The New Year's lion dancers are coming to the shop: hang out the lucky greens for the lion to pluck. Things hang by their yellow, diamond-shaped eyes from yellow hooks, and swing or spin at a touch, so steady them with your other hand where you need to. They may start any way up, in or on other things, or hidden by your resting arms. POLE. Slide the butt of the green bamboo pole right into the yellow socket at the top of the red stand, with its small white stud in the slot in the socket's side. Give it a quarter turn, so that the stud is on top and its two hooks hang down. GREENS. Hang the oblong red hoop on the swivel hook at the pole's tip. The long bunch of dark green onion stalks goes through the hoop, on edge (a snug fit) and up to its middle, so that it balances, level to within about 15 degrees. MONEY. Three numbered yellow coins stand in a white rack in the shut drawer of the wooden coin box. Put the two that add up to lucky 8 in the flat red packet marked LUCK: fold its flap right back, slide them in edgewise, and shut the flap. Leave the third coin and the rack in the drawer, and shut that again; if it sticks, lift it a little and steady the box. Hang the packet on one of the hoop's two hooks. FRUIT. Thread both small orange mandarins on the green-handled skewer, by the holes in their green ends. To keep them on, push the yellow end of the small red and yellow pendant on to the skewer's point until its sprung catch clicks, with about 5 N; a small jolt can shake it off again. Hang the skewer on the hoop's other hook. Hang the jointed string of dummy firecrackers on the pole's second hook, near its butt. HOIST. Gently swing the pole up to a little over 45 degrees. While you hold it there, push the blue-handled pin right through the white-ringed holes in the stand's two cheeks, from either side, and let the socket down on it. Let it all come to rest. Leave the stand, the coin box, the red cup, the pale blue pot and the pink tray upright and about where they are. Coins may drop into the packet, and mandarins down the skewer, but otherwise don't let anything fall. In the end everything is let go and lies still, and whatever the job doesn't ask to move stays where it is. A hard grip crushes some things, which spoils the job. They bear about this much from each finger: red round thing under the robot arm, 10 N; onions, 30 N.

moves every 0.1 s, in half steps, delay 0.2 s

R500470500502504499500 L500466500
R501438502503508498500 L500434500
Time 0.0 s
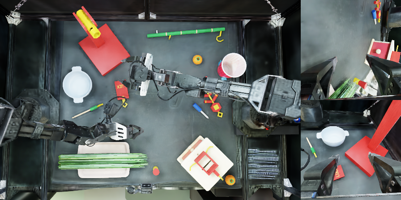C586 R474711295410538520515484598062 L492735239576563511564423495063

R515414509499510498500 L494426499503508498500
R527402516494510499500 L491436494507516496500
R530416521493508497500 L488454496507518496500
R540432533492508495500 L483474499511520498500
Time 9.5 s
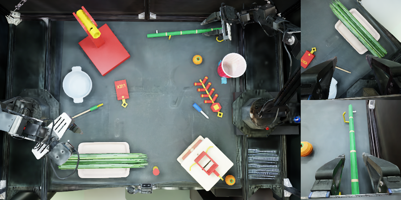C586 R559742349413549490488500599037 L440695230539587470437501422063

hold
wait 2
R483514496
R469524496
R464528492
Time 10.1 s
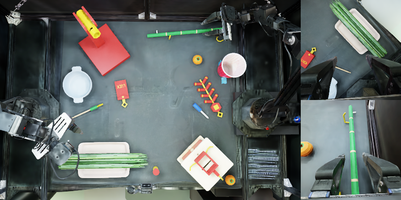C586 R559742349413548490489500599037 L440695230539587470437501422063

R462524489
R469520492
R472518494
R476516496
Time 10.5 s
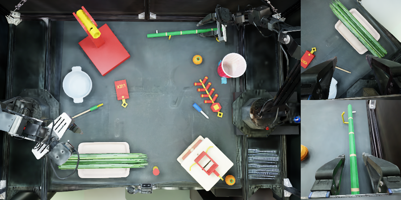C586 R554746348413548490489500599037 L440695230539587470437501422063

R479512497
R480510499
R478510500
R478510500
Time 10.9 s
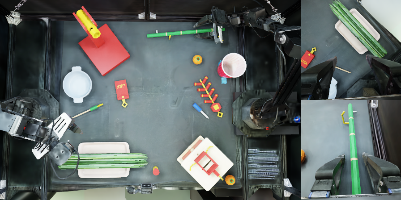C586 R551748348413548490490501599037 L440695231539587470437501422063

R480510499
R487510499
R493508500
R496508500
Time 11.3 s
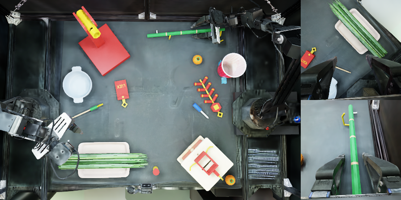C586 R549748347412547490489501599036 L440695231539587470437501422063

R496508500
R496508500
R496508500
R496508500
R496508500
R496508500
R496508500
R496508500
R496506500
R496506500
R496508500502500499464
R496508500502500499464
R497508499501500497479
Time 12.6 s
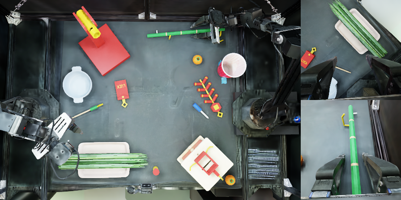C586 R549748348412547490489500599021 L440695231539587470437501422063

R501508497501498497488
R501506497501498497488
R501506497501500497488
R501506497
R501508497
R501508497
R501506497
R501506497
R501508497
R501508497
R501506497
R501506497
R501508497
R501508497
R500506496
R500506496
R501508494
R502508496
R502508496
R501474497
R501440497
R496402493506498498490
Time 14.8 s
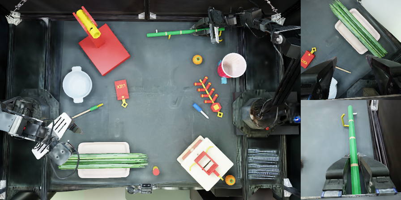C586 R548747348413549491490500599014 L440695231539587470437501422063

R491378487512498497490
R482388471526496493490
R472406461535494487490
R470424453540492484490
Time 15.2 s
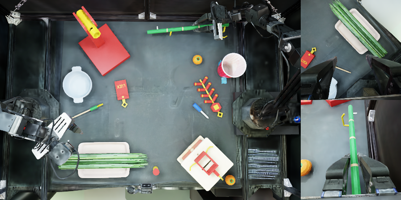C586 R548732347415552494489493599014 L440695231539587470437501422063

R470432453542494485490
R471438455542494485490
R474440455542494485490
R474440455542494485490
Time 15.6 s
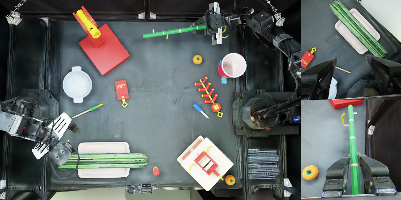C586 R542719339422562507482467593014 L440695231539587470437501422063

R472442456541496483490
R471444455541496483490
R471446455542496485490
R471446455542496485490
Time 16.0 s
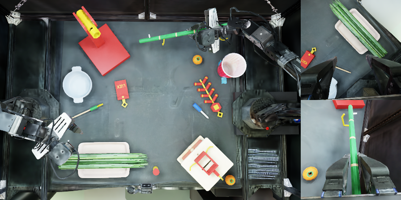C586 R537711332428567519475449582014 L440695231539587470437501422063

R472446456542494485490
R472446456544494484490
R472448456544492484490
R472454461542490485490
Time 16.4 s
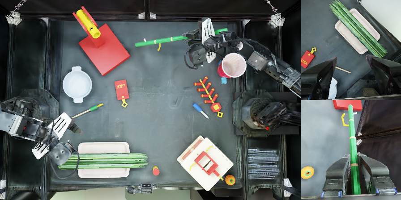C586 R532702324435568534467434567014 L440695231539587470437501422063

R481466474533492488490
R478460474535492487490
R476456470541494486490
R467446459546490483490
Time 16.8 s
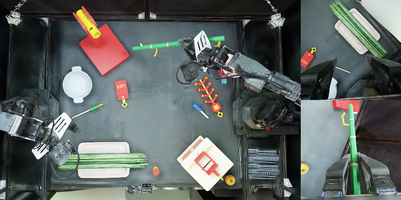C586 R529697318440566545459426553014 L440695231539587470437501422063

R464438459549488483490
R466436462550490485490
R466438465548492486490
R465442463547494484490
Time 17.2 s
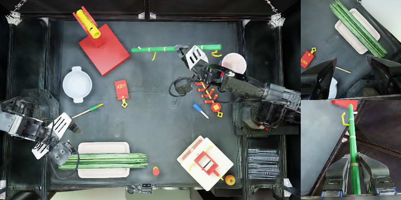C586 R524690311445559559447421530014 L440695231539587470437501422063

R465446463547496484490
R465446461545496485490
R465446461546494487490
R465448461545494488490
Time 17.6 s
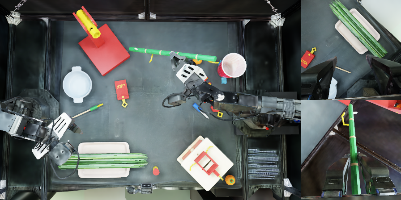C586 R519682303448548571437423506014 L440695231539587470437501422063

R466448462545496488490
R465448461545496485490
R467448459547494484490
R466448458545494485490
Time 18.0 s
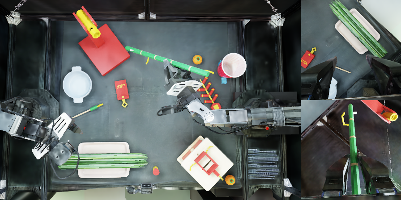C586 R514675296450534580429431485014 L440695231539587470437501422063

R466448458546494487490
R466448458546494487490
R468448457546494487490
R466450455546494487490
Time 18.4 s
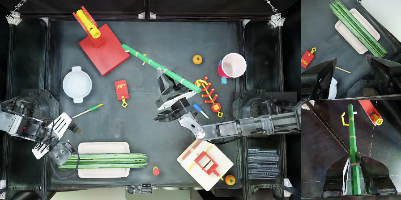C586 R508669289450518584423447465014 L440695231539587470437501422063

R466450455546494487490
R466450455546494487490
R468452454546494487490
R469452456543494489490
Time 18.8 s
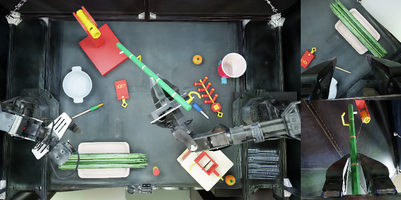C586 R503663282447501585419467451014 L440695231539587470437501422063

R480464468530496495490
R482466471528496496490
R483468473527496494490
R482468471526496495490
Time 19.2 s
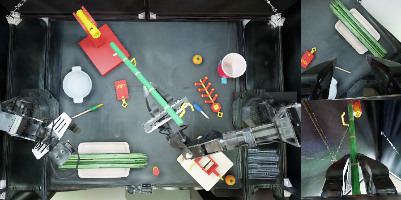C586 R499659276445489583419484444014 L440695231539587470437501422063

R486470474522496498490
R486474485517496501490
R484478494514498500490
R481482500513498499490
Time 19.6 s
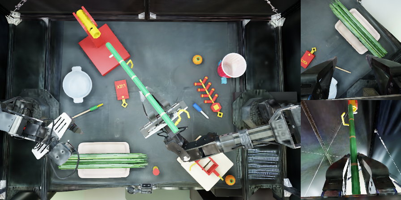C586 R496657272442482580420495441014 L440695231539587470437501422063

R482482505512498500490
R482484509513500501490
R488482508509500504490
R494484506507500503490
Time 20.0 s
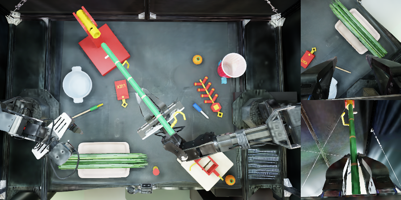C586 R493656272440480578421500439014 L440695231539587470437501422063

R498482501
R498482501
R499482503
R499482503
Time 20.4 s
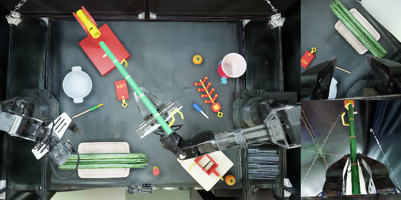C586 R493656272440479577421500439014 L440695231539587470437501422063

R499486503
R501490502
R503494501
R501496502
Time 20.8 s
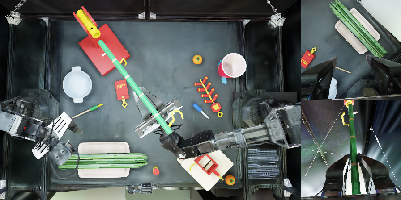C586 R492655272441477577421500439014 L440695231539587470437501422063

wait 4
R499500506
R495500510497502502490
R496500509
R494506509
R492512510497500502490
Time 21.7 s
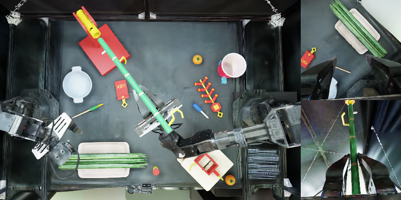C586 R492653274442476578420499440014 L440695231539587470437501422063

R492510510
R493508504
R494506499
R495506496
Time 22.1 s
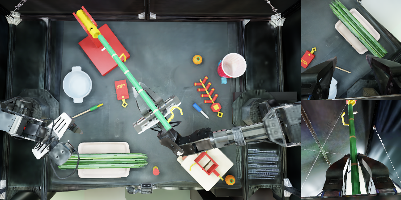C586 R492654276443477579420498441014 L440695231539587470437501422063

R495508496
R498506497
hold
hold
hold
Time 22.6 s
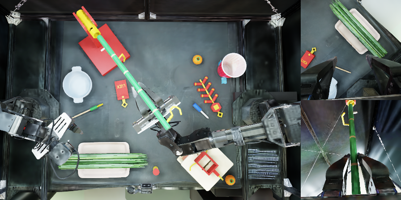C586 R491655276442477578420498440014 L440695231539587470437501422063

hold
R498502497
R498504497
R498502497
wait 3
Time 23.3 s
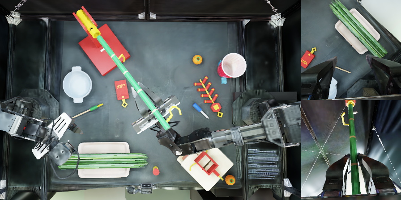C586 R491655276442477578420498440014 L440695231539587470437501422063

R499494498
R498492497
R498494497
R501498497
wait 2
